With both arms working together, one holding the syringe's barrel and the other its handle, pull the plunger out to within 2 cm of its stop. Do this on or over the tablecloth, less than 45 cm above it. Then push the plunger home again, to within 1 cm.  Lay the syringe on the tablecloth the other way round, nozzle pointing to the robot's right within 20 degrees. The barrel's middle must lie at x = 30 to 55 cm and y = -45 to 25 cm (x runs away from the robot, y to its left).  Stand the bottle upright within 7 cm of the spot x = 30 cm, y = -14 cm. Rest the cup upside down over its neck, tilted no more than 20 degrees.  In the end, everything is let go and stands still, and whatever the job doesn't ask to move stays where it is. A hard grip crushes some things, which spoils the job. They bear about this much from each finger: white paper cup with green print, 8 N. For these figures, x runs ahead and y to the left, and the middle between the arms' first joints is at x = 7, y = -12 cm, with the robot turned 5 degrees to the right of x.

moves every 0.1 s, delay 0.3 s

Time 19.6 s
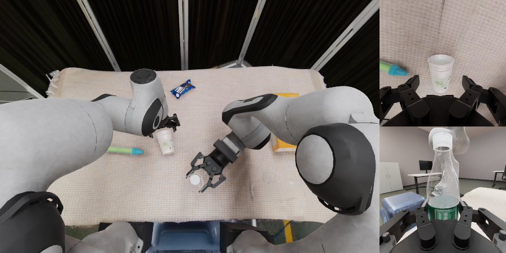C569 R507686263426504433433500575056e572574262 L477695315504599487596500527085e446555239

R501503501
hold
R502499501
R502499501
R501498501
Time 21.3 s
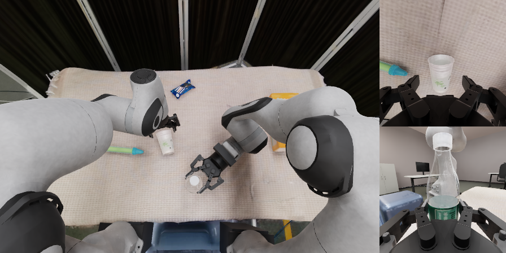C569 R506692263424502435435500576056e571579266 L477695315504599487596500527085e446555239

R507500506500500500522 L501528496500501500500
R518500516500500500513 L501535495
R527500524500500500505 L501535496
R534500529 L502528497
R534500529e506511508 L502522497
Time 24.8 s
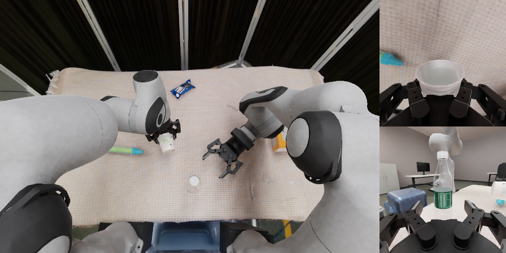C569 R524692278424502436435500576084e575583269 L480696309508596475595500530059e447556242

hold
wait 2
L502493497497499499500
L504487493493497498500
L511471486484494494500
L515460481477491491500
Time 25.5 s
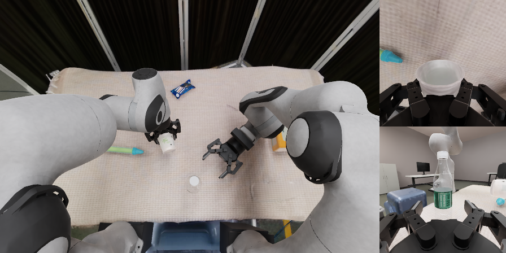C569 R524692278424502436435500576084e575583269 L481695308508596473595500530059e447556241

L519448476472489487500
L519445474470488485500
L521444472469488482500
L521445474470488482500
L523451471471488481500
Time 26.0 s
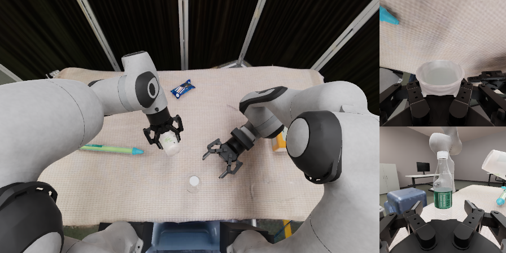C569 R524691278424502436435500576084e575583269 L486680299524582447591501542059e445555241

L524456468472488480500
L529472461473488478500
L532483456474487477500
L533495455478488478500
L531499458481489480500
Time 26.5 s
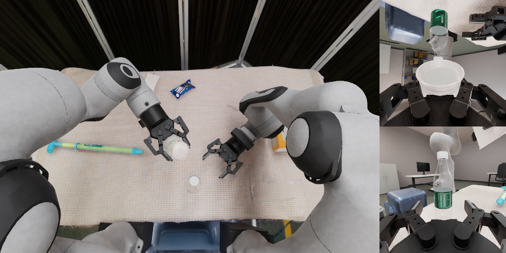C569 R524691278424502436435500576084e575583269 L497652283557531424580501560059e442556244

L521499473487493487500
L514500484492495491500
L505499497498498496500
L502499500
L501501502
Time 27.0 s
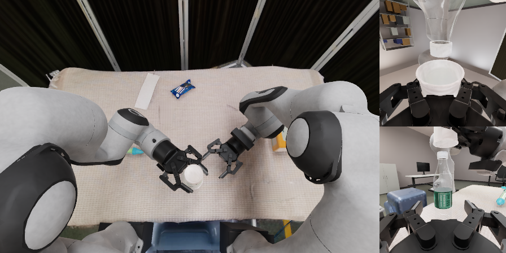C569 R524691278424502436435500576084e575583269 L512648261572478435567501574059e444559250

L501501502
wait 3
L500504501
L500508500
L500518500
L500525500
L500533500
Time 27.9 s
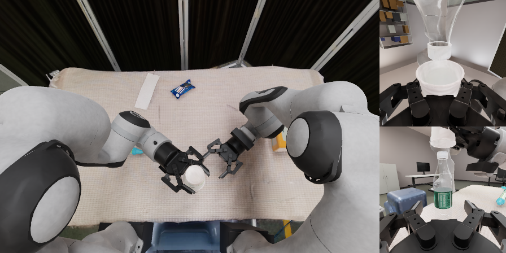C569 R524691278424502436435500576084e575583269 L513648261573475436566500575059e444560252

L500536500
L500534500
L500530500
L499522500
L499518500
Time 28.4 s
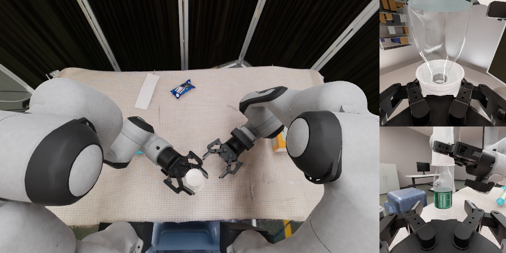C569 R524691278424502436435500576084e575583269 L513661260573475437566500576059e447568263

L499510500
L500506500
hold
hold
hold
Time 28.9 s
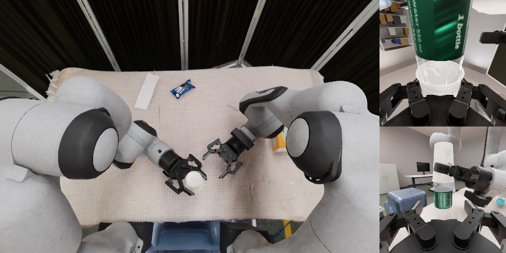C569 R524691278424502436435500576084e575583269 L513673261573475437566500575059e448576272

hold
L499500500500500500527
L499500500500500500527
L496500503500500500523
L493500506500500500513
L482500516
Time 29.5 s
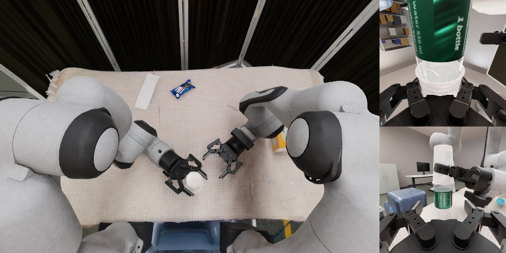C569 R524691278424502436435500576084e575583269 L513673260573475436566500575067e448576273

L473499524
L466499530
L465499530
L476499520
L486499513
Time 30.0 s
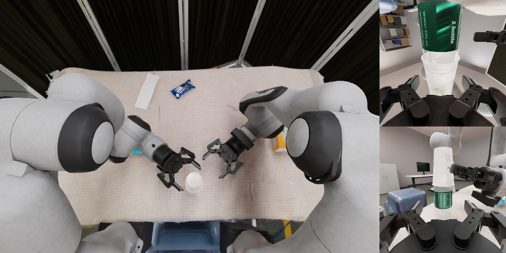C569 R524691278424502436435500576084e575583269 L505673267573475436566500576085e445577274

L496499504
hold
hold
hold
hold
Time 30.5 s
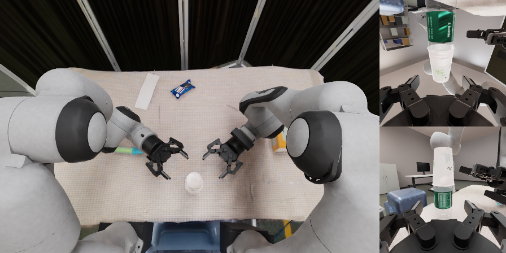C569 R524691278424502436435500576084e575583269 L496673275573475436566500575085e441580277

hold
hold
hold
hold
hold
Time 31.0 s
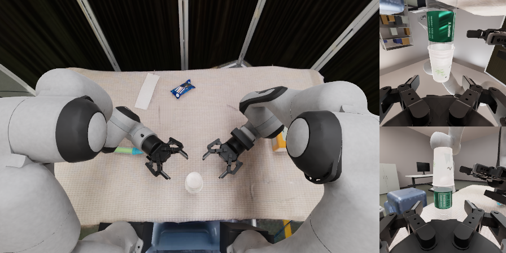C569 R524691278424502436435500576084e575583269 L496673275573475436566500575085e441580277

hold
hold
hold
hold
hold
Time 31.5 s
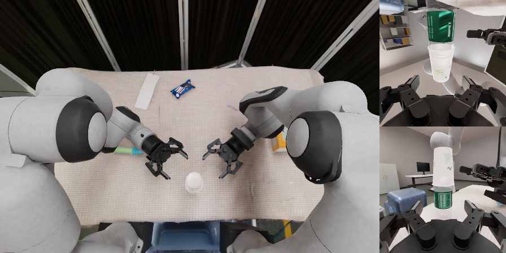C569 R524691278424502436435500576084e575583269 L496673275573475436566500575085e441580277

hold
